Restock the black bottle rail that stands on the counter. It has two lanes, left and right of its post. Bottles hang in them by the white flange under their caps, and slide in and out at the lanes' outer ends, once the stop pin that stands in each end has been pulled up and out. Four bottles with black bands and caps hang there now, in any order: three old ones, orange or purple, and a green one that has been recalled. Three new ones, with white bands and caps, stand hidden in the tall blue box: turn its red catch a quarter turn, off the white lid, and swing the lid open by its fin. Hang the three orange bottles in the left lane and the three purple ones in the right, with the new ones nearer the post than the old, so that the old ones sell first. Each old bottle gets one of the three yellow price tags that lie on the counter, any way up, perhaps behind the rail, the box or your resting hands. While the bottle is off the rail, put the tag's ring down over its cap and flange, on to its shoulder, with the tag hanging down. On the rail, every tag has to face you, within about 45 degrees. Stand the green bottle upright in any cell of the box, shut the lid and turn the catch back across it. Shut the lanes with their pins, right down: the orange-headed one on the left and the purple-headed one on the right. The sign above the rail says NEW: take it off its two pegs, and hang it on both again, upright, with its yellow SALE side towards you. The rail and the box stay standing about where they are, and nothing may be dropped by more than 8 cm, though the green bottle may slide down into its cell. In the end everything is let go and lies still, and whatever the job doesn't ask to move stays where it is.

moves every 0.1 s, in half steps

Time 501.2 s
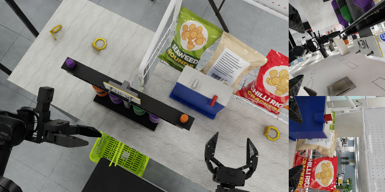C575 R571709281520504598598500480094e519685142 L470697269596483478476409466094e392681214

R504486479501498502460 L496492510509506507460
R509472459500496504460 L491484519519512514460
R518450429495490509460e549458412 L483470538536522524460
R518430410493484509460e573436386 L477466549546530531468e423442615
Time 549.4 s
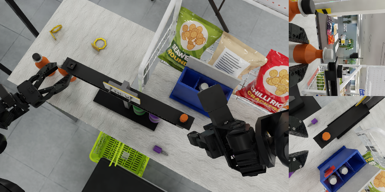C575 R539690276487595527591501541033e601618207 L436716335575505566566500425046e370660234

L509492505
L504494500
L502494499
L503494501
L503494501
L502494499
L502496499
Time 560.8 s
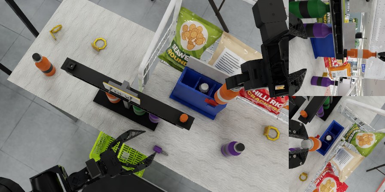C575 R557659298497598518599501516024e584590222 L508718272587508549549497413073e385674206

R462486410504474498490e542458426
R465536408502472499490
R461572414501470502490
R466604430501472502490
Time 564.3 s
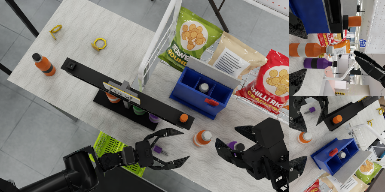C575 R560690274470578554588501547061e608619167 L538720269598505522522500402073e402687219

R579510475524530511500 L522506510
R583528476512532503500 L510498504
R560524488508522499500 L504500498
R542520491504512498500
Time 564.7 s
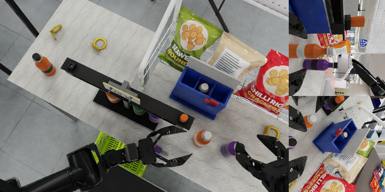C575 R574693271479571568595500530061e605619150 L540721271598505521521500402073e405688221

R518510497
R509506496 L503496497
R501504497 L501496497
R501504497
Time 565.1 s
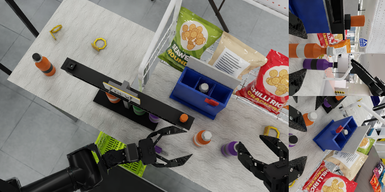C575 R575694271480570568596499529061e604619149 L540721270598505521521500402073e405688221

R503504497
R503502497
hold
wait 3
L515508509
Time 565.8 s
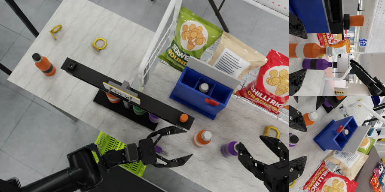C575 R575694271480570568596499529061e604619148 L540721271598505521521500402073e406689221

L529514518
L545510520
L555506518
L546502511
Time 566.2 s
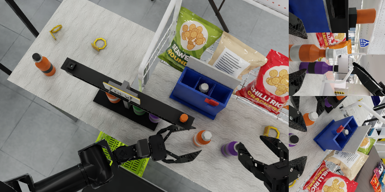C575 R575694271480571568596499529061e604619148 L549722274598504521521500402073e413691224

L534502507e522506532
L517504504502500499463e507502532
L507502501502502499463
L500504500500502500469
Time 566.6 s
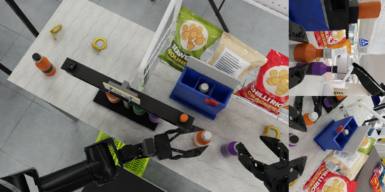C575 R575694271480571568596499529061e604619148 L552722275598503521521500402048e415692228

L498502501500500500485
L498502501501500502491
L500502500501500502491
L500502500500500500491
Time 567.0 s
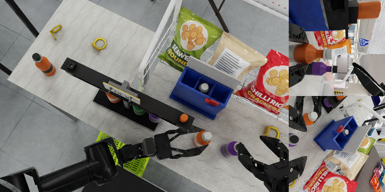C575 R575694271480571568596499529061e604619148 L552722275598504521521500402046e415692228

hold
hold
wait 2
L497480497
L491458495
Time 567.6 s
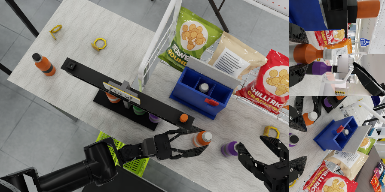C575 R575694271480571568596499529061e604619148 L552721274598505520520500402046e413691227

L461446475501494497490
L433448459503488497490
L400466445500486500490
L381464451499484498490
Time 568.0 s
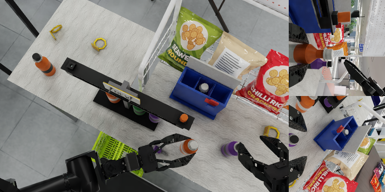C575 R575694271480571568596499529061e604619148 L536713266595505529529500404046e397684219

L369466467501484497490
L364470482500484500490
L362474507500484500490
L363474521501486497490e424418480
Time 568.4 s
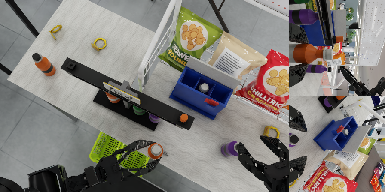C575 R575694271480571568596499529061e604619148 L508708264591504540540500409046e378669213

L367482539502486499490e437424490
L369484549500486500490
L372490561501486502490
L377496568501486502490
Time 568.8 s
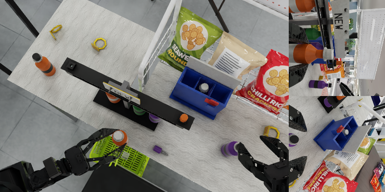C575 R575694271480571568596499529061e604619148 L481706275587504550550499413046e367655214

L382498576502488499490e477460508
L387500581502488499490e486472504
L388502589503484501490
L392504589503486501490
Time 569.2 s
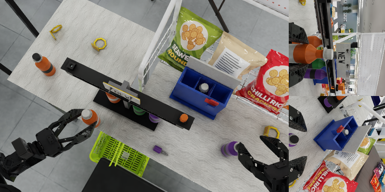C575 R575694271480571568596499529061e604619148 L458708292581505558558499419046e364650217

L398508593502486499490
L400512597502486499490e507516510
L406512601504484498490e513528505
L406514605504480500490
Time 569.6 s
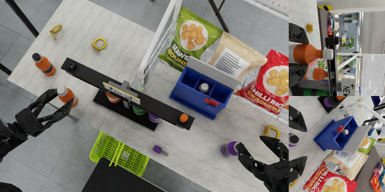C575 R575694271480571568596499529061e604619148 L437713312574506567567499426046e365652220

L430514595504484500490
L449512585504486498490
L496504573504492498490e524540516
L533498568504496498490e526538519
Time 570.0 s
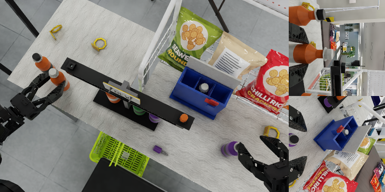C575 R575694271480571568596499529061e604619148 L430717328568506573573500431046e368659224

L543484556505498496490
L536484539
L522490517
L511486506
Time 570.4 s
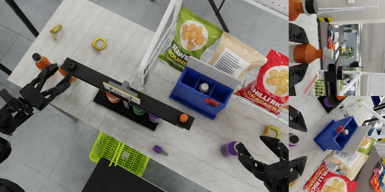C575 R575694271480571568596499529061e604619148 L435716335568505573574499432046e371662228

L504490500
L503492501
L503492501
L503490501
L503492501
L503494501
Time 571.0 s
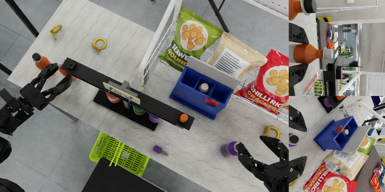C575 R575694271480571568596499529061e604619148 L436716335568504573573499432046e371662228

hold
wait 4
L504500498
L508500494
L511500491
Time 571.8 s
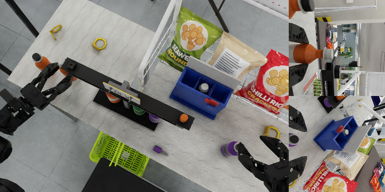C575 R575694271480571568596499529061e604619148 L437715334568504573573500432046e371662228

L511502491501500497490
L506504493
L507504495
L508504494
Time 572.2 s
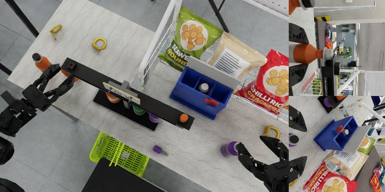C575 R575694271480571568596499529061e604619148 L438715334568502573573500432046e372663227

L511504491
L511504491
L511504491
L512504493
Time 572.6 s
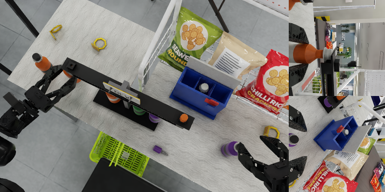C575 R575694271480571568596499529061e604619148 L440715333568502573574500432046e372664226

L510504493
L509504492
L511504491
L513504490
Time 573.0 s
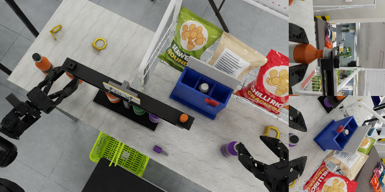C575 R575694271480571568596499529061e604619148 L442715332568502573574500432046e372664226

L511504491
L511504491
L511504491
L510504493
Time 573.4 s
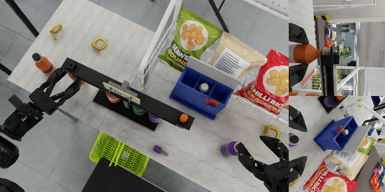C575 R575694271480571568596499529061e604619148 L444715331568502573573500432046e372664226

L505504496
L503504497
L501504497
L501504497
L501504497
L501504497
hold
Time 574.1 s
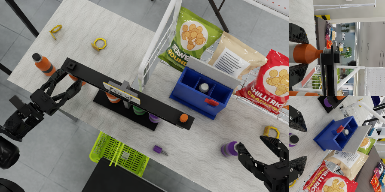C575 R575694271480571568596499529061e604619148 L445715330568502573573499432046e372664225

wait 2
L525500487
L550500474
L570500461
L576498459
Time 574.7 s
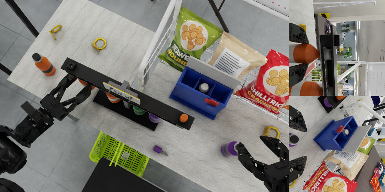C575 R575694271480571568596499529061e604619148 L455715325568503574574500432046e373666223

L566500466
L548500475
L523500488
L509500496e505506487
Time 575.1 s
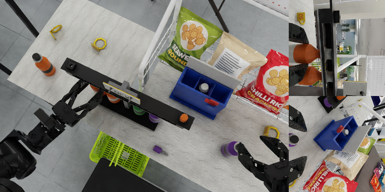C575 R575694271480571568596499529061e604619148 L463715321568503573573499432045e375668221

Le504504490
hold
hold
hold
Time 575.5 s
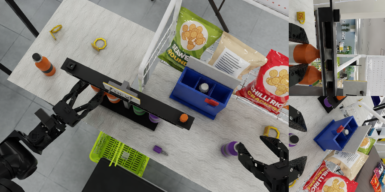C575 R575694271480571568596499529061e604619148 L463715321568503573573499432045e376668220

L497500499498500501514
L497500499498500501514
L479500481501500502511
L462500462501500502505
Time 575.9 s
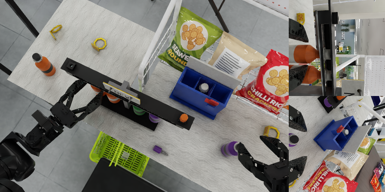C575 R575694271480571568596499529061e604619148 L461714318568502573573500432057e374666218

L453494455494494501500
L452482458488488498500
L441454479478478494522
L432434499467470494522e448394465
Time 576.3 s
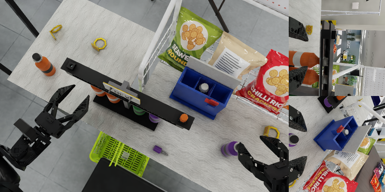C575 R575694271480571568596499529061e604619148 L449708313557510581582490443067e367653213

L437422525463470494518e449382487
L438424544461468495508
L449432563460470498500
L454442572459474500500
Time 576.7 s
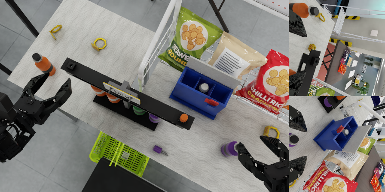C575 R575694271480571568596499529061e604619148 L435696324537536586592473472080e359633215

L461450582461474501500
L464458589463474500500e492486564
L469472596461474501500e499502594
L465480606462470503500
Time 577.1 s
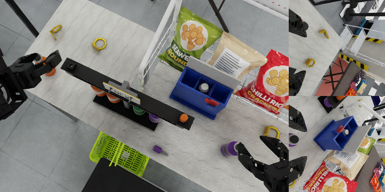C575 R575694271480571568596499529061e604619148 L425692341518563576595470503080e358627231

L472502608460470504500
L477522603460472504500
L480544596459472506500
L482560590459470506500
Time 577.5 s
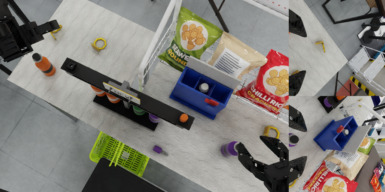C575 R575694271480571568596499529061e604619148 L419699362500584555592478533080e366623261

L486580580460472508500
L484594570461472510500
L490596552466476508500
L492590543471480508500
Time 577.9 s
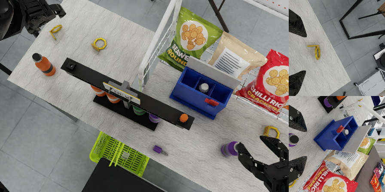C575 R575694271480571568596499529061e604619148 L416716376488595530584493554080e386620285

L491570525479486507500
L496548517487492505500
L497526503493496503500
L502512499
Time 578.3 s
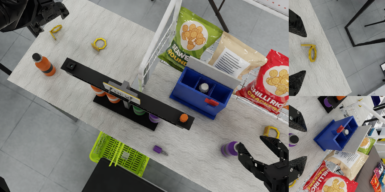C575 R575694271480571568596499529061e604619148 L415724379484596522581500559080e399623293

L500506496
L500504496
L502504495
L503504497
L501504497
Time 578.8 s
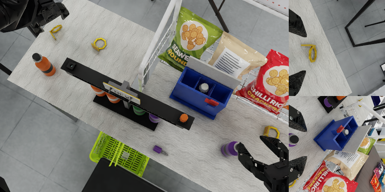C575 R575694271480571568596499529061e604619148 L416724379484596522581500559080e399624293

L501502497
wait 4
L499520503
L496540506
L494548507
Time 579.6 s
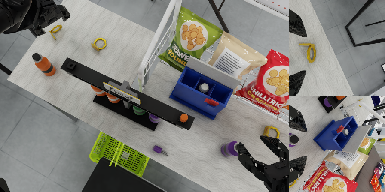C575 R575694271480571568596499529061e604619148 L415730379484596522581500559080e401626294

L492544508
L494538507e520538502
L493534505e517538499
L500520504501498497465
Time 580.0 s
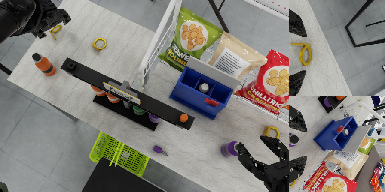C575 R575694271480571568596499529061e604619148 L414737380484596521581501559078e406632295

L502506504502500499465
L500498504500500500470
L503498501500500500486
L501498502500500500493
